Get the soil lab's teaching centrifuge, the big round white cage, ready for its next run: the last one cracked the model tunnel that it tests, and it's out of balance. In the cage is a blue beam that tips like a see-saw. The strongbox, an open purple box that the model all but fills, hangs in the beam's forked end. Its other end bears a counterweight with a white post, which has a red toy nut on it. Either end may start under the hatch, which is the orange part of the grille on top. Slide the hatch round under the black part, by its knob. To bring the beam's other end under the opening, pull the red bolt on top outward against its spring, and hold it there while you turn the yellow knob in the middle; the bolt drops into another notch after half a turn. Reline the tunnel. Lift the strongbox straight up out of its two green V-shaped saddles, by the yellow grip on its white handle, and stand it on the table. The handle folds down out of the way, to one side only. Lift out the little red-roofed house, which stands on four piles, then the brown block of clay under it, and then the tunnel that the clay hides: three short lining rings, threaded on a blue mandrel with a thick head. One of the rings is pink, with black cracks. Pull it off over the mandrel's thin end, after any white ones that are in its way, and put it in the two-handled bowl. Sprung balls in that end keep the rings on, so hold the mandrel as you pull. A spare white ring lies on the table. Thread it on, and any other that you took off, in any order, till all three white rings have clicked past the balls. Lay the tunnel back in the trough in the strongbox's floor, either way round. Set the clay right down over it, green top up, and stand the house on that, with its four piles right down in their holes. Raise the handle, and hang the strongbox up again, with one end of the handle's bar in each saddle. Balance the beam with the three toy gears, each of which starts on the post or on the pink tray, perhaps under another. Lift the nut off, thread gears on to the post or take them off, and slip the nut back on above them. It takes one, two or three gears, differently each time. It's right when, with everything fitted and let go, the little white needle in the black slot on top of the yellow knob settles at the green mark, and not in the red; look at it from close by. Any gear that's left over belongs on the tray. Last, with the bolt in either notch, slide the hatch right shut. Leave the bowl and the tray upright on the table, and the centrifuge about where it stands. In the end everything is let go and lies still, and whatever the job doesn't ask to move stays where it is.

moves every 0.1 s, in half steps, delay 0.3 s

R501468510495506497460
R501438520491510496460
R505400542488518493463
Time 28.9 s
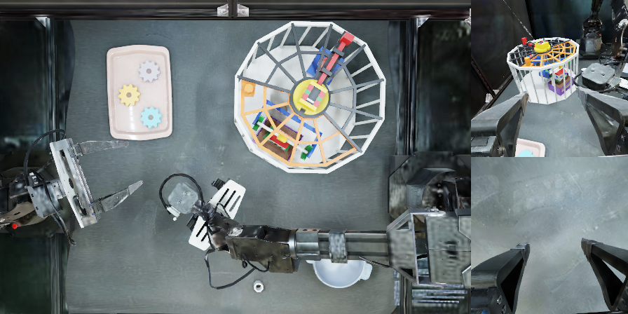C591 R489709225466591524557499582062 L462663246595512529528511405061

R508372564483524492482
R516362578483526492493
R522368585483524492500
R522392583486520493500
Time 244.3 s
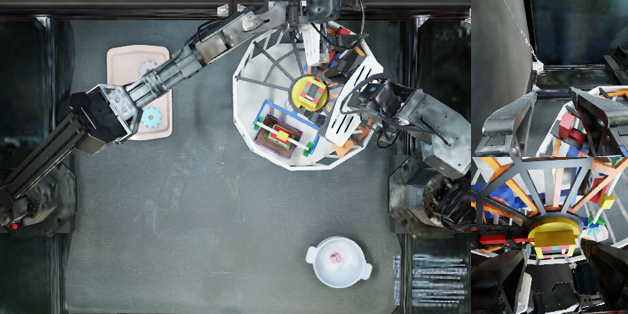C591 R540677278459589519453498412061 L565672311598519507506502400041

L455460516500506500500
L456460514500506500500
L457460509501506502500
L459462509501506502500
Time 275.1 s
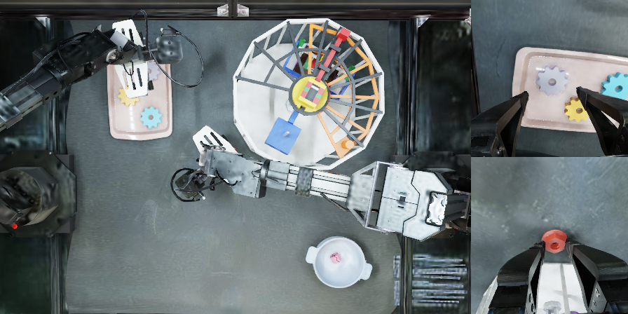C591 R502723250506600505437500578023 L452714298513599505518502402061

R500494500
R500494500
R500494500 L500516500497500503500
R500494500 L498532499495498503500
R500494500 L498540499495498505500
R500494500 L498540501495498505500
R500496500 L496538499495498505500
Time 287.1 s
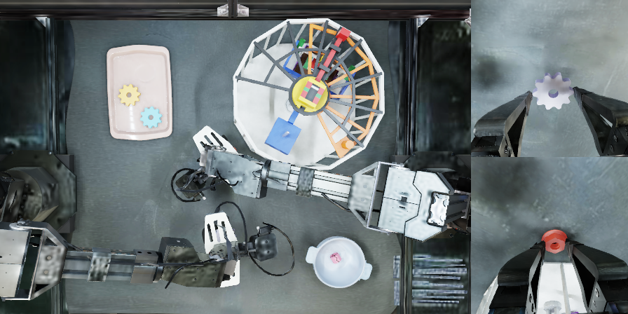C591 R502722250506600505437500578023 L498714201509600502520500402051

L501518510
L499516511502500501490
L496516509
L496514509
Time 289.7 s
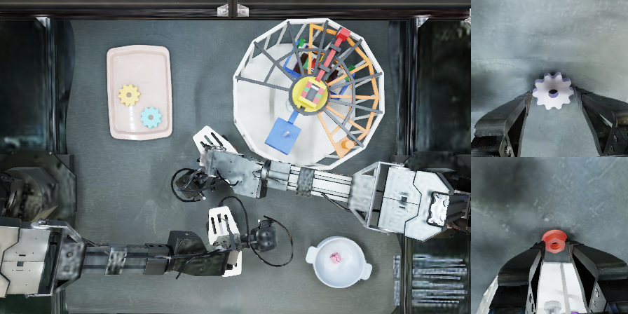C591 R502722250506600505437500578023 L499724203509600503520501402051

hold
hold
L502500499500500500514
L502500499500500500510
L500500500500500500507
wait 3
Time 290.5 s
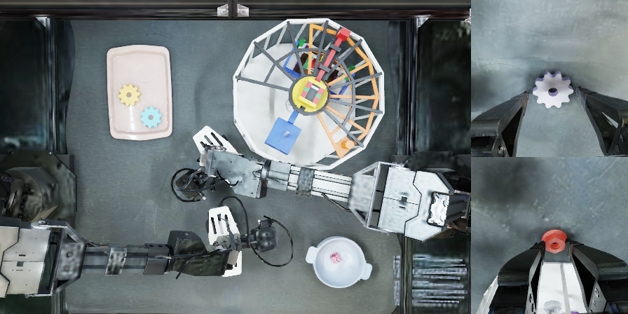C591 R502722250506600505437500578023 L499724203509600503520501402060

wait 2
L492480494
L484460486499502496500
L465464468
L444480451
L432496439
L451500453
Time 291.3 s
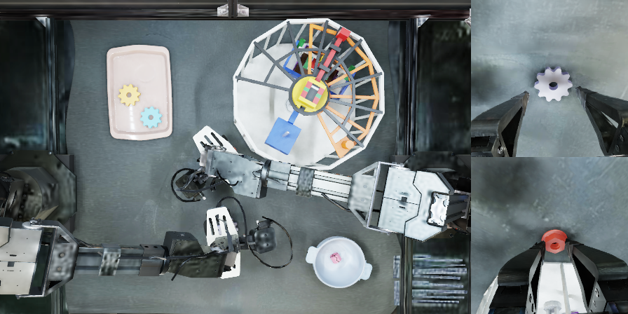C591 R502722250506600505437500578023 L498720203510599503520500402060

L446494483
L436486508
L424478518
L447488510
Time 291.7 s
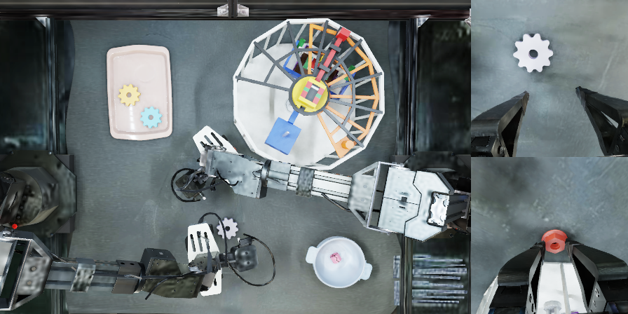C591 R502722250506600505437500578023 L488718195511599502519500402060

L448488516
L441486528
L431480537
L450488530
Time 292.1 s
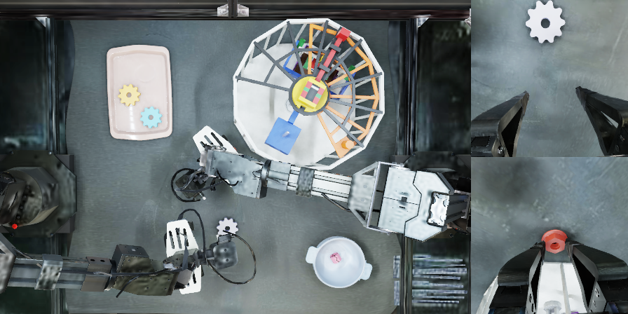C591 R502722250506600505437500578023 L479714197512599502519500402060

L448492532
L440490538
L432486547
L449492534
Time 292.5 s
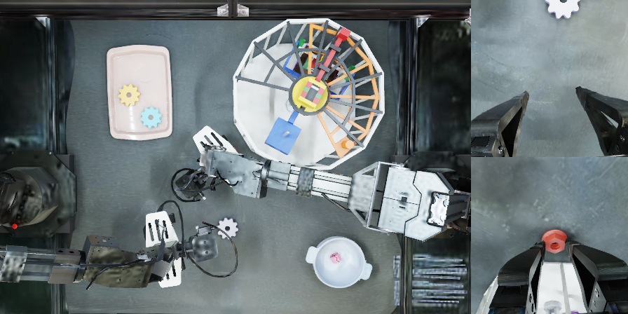C591 R502722250506600505437500578023 L469710203513599502519499402060

L449500536
L443502542500500506500
L435500552500498506500
L452504537500498506500
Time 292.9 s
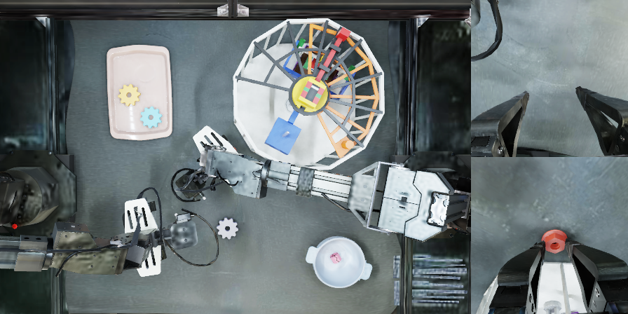C591 R502722250506600505437500578023 L460706210513599502519499402060

L456510538
L456516538502502506500
L457516542
L463516534500500506500
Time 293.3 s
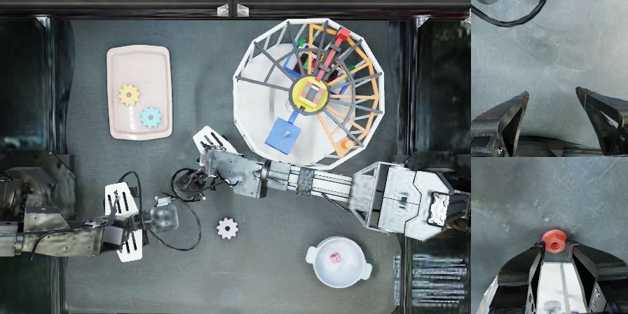C591 R502722250506600505437500578023 L452704218513599502520499402060

L468516527500500506500
L476514521500500506500
L479514516500500506500
L483516513500500506500
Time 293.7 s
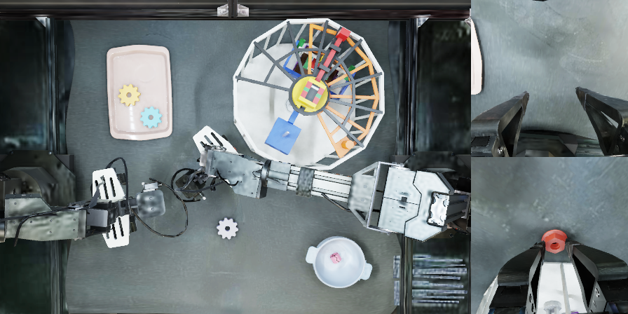C591 R502722250506600505437500578023 L446704225513599502519500402060

L483518513498500507500
L485518512498500507500
L485518514500498506500
L487516512500500506500
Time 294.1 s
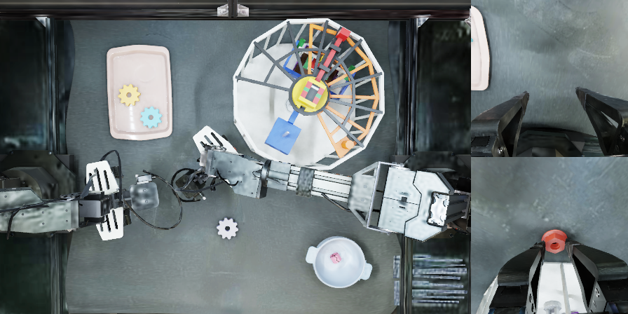C591 R502722250506600505437500578023 L443704227514599502519500402060

L489514507500502506500
L492514502500500506500
L493514498498500507500
L493514498498500507500
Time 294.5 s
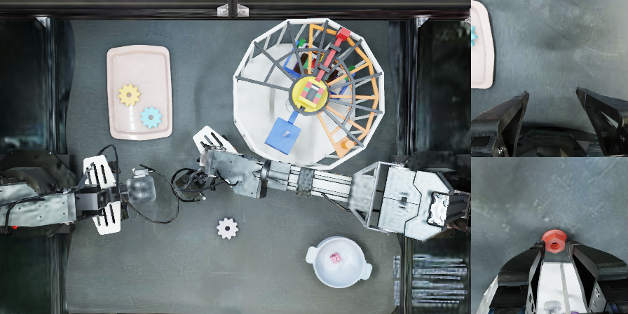C591 R502722250506600505437500578023 L442705230513599502519500402060

L493514498500500508500
L495514497500500506500
L495512497
L498508499
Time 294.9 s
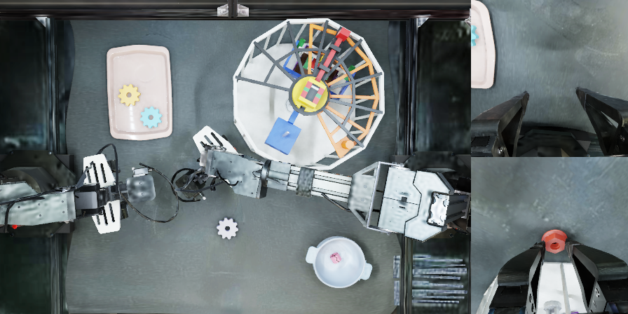C591 R502722250506600505437500578023 L441705230513599502520499402060

L497504497
hold
hold
hold
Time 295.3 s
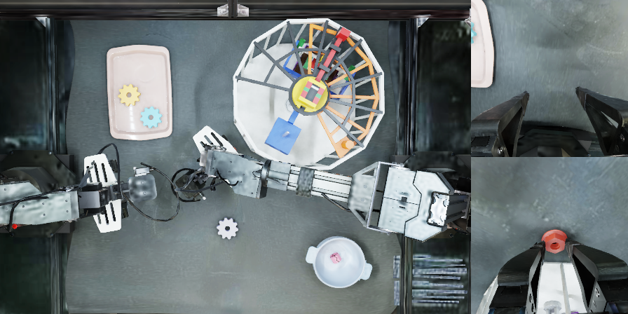C591 R502722250506600505437500578023 L441706230511599502520500402060

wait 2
R500500500500500500537
R500500500500500500537
R500500500500500500526
R500500500500500500507
hold
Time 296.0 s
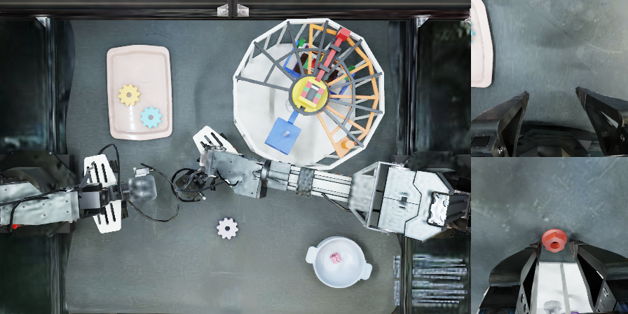C591 R502722250506600505437500578043 L441707230511599502519500402060

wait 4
R500478494501500502500
R500458485499500504500
R502456458498496507500
R502470429496494507500
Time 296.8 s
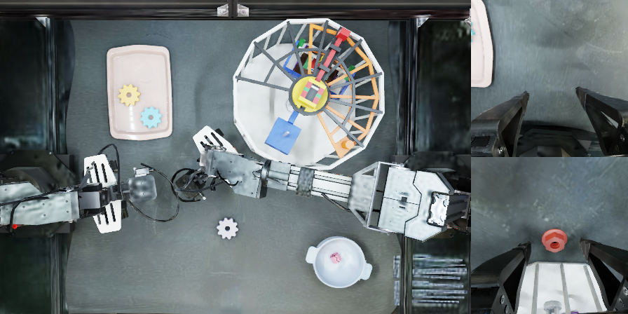C591 R502722250506600505437500578059 L441707230511599502520500402060

R502480413496492507500
R501482407496490507500
R502484411494490508500
R502486413493492506500
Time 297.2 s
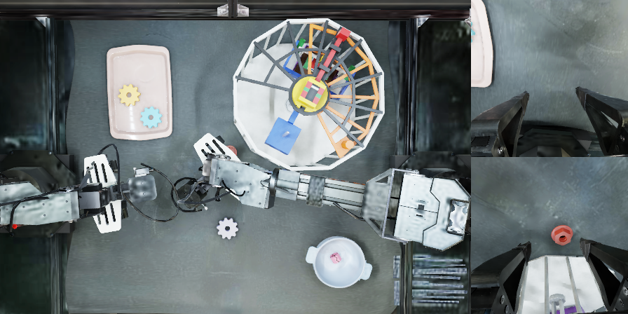C591 R502716244502600504436498577059 L441707230511599502520500402060

R502486413493494506500
R502486413493492506500
R503488410493492506500
R504488412493492506500 L529508501
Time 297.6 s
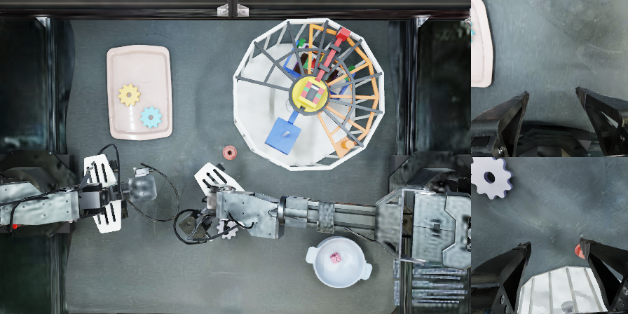C591 R502713229497600500432498574059 L441707230511599502520500402060

R503488415495494505500 L560516501
R503488417496494507500 L579520500
R503494441497494505500 L560512501
R503506464 L554510500
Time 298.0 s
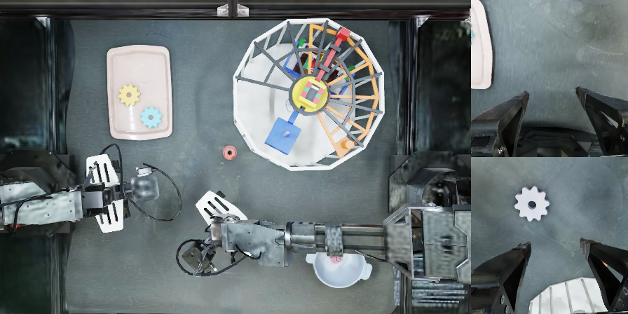C591 R502710214494600497429498571059 L443708230510599502520500402060

R502516483 L552512501
R501520487 L549510500
R503522489 L543508499
R503524489 L537506501
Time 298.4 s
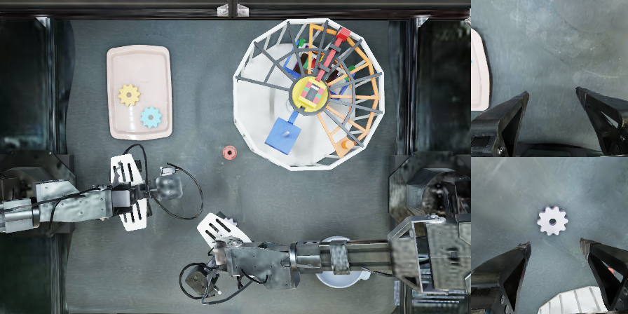C591 R503709205491599495427497569059 L453711230510600502520500402060

R505526488 L533504500
R505526488 L527502501
R506526490 L519498501
R507526494 L517498502
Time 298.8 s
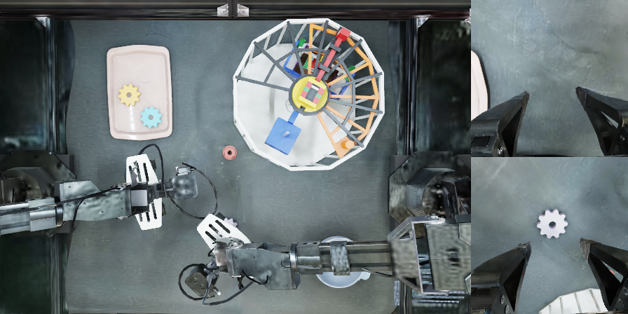C591 R502709205489599495428496569059 L459714230509600502520500402060

R507524494 L521498501
R507524494 L523500500
R507524494 L521498501
R505518497 L516496500
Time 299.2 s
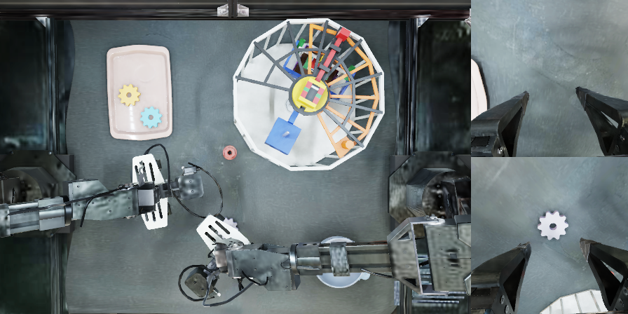C591 R502709204489599494428496569059 L462715230509600502520500402060

R503510497 L512494499
R502506499 L508494500
R502504499 L508494500
L506494500
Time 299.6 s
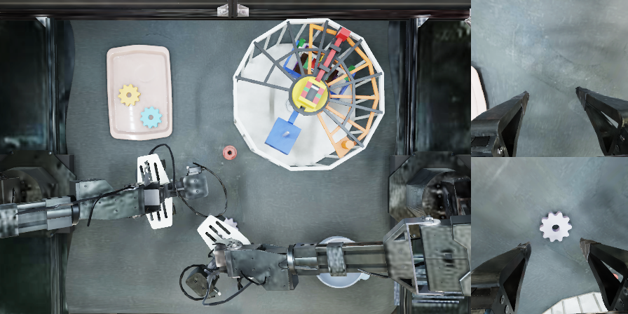C591 R502712204491599495427497569059 L463715230509600502520500402060

L506494500
L504496501
L504496501
hold
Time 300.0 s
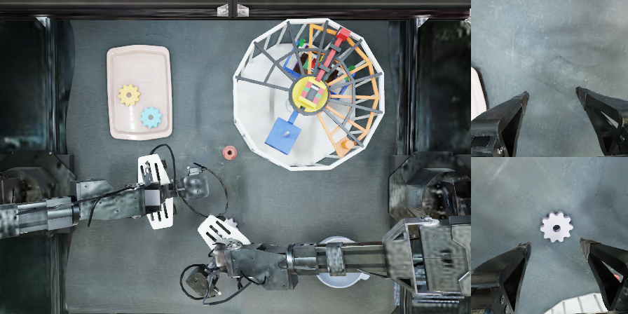C591 R503712203491599495427497569059 L464715230510600502520500402060

hold
hold
hold
R496516501498498501500
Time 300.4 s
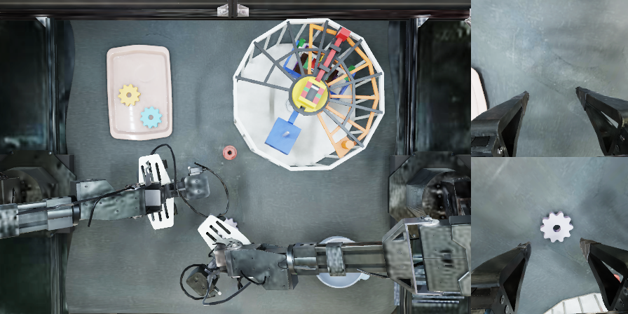C591 R503713203491599495427497569059 L465715230510599502520500402060

R492528502
R490534503
R491530504498496501500
R491524506
R493516506
R494514508
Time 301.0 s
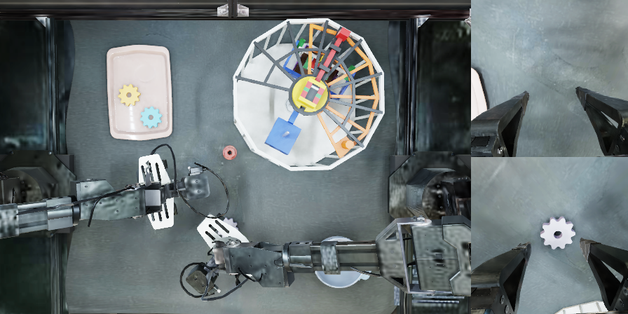C591 R502717203491599494427498568059 L465715230510599502520500402060

R494514508
R494516510
R496518509
R498514509
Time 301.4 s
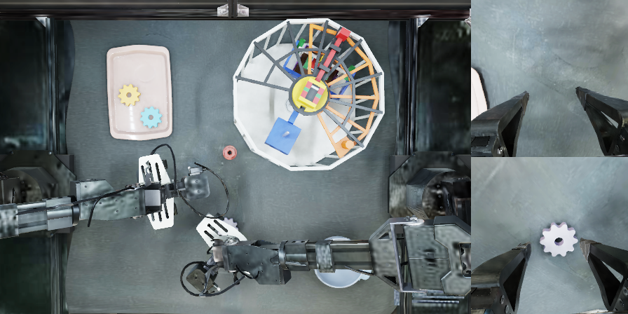C591 R501720202491599493426498567059 L465715230510599502520500402060

R496508509
R498504509
R498504509
R500504508
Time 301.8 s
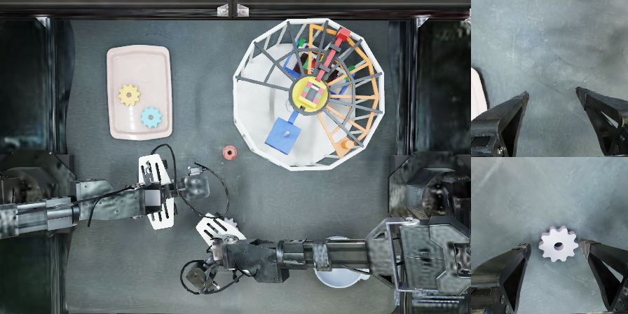C591 R501722202491599493426498567059 L465715230510599502520500402060

R498504509
R500504508
R500504508
R500504508
R502502506
R499494498
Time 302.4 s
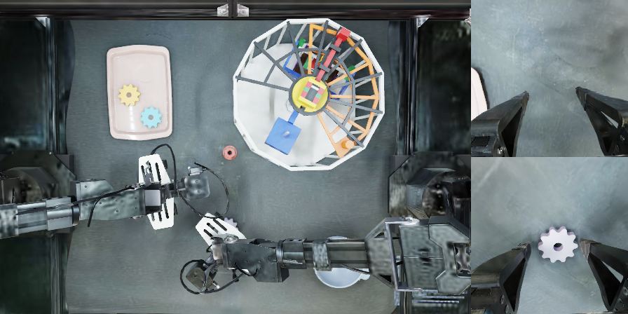C591 R501723202491599493426498567059 L465715230510599502520500402060

R500494494
R498494494
R499494496
R499494496
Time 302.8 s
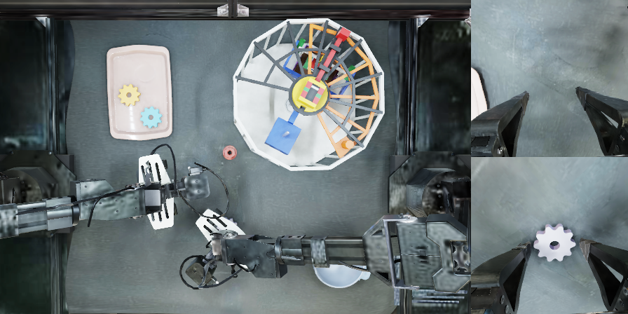C591 R501724204492599493426498567059 L465715230510599502520500402060

R499496496
R499496496
R499496496
R499496496
R499496496
R498496499
R498496499
R498496501
R498496501
R498496501
hold
R498496501500500500480 L487498520
R498496501502500499480 L473496540500496500500
R498498501500500500488 L463494563500490500500
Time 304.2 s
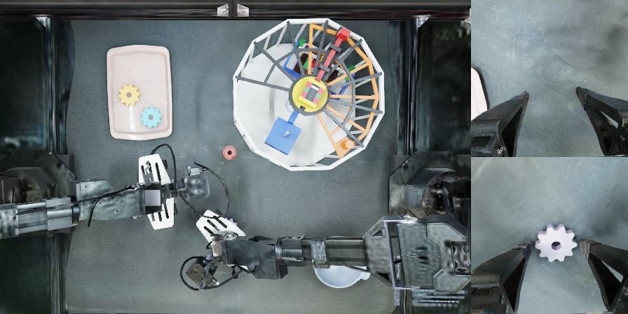C591 R501724204492599493426498567059 L465715230510599502520500402060

R498498499500500500489 L458496575502488499500
R498498499501500502489 L459496573502488499500
R496478499 L460496570502488499500
R496456501499500504490 L459498573501490502500
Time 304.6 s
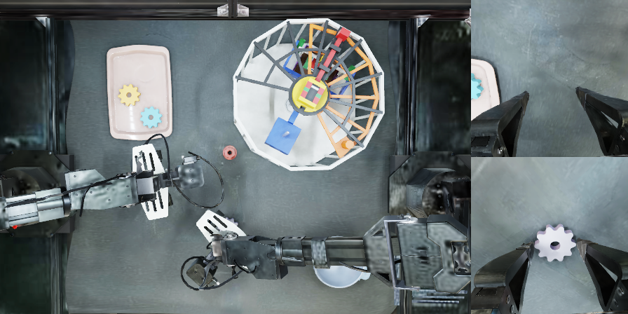C591 R501724204492599493426499567052 L461713237511599502522500402060

R498446501500500506490 L460498568501490502500
R506438515 L462498568500488500500
R516436529500498500490 L464494567499488498500
R523432541501496498490 L463496572500488500500
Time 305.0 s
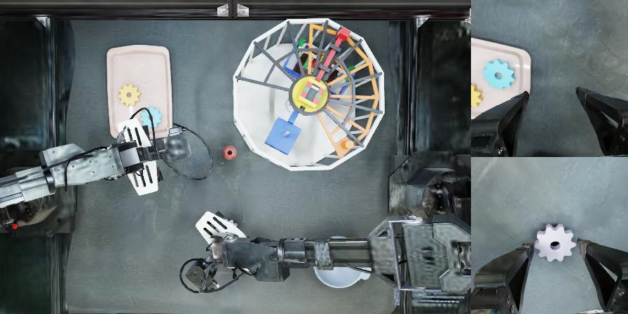C591 R501719204491599493426497567052 L456712250512599505527501404060

R520460536 L475498546500492500500
R518460539 L479498545500492500500
R521454540501500496490 L481498553500494500500
R522438546501498496490 L472500567500490500500
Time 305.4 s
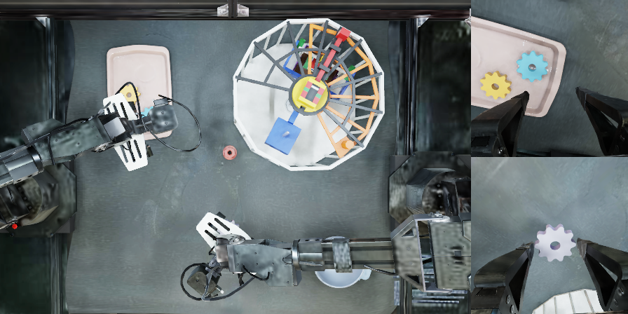C591 R502707207488599493424496565052 L450711262512599506534501406060

R514452540 L477502554500490500500
R513450540502500499490 L474504552500492500500
R517444541 L473502557500492500500
R520432546501498498490 L468502568500490500500
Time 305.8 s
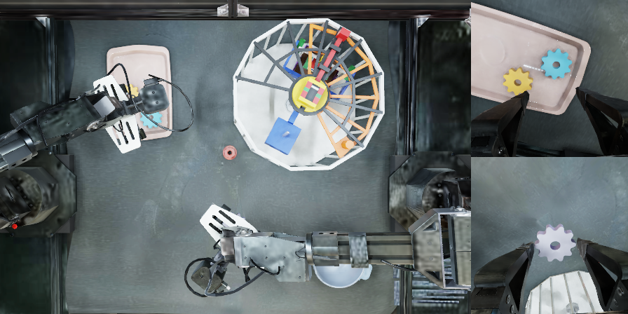C591 R505698212490599494423496564052 L447710271513599507537502407060

R514452538 L476502550498492501500
R515454542501500498490 L486510526
R522452546503498497490 L494518510
R527442555 L496524507500498500500
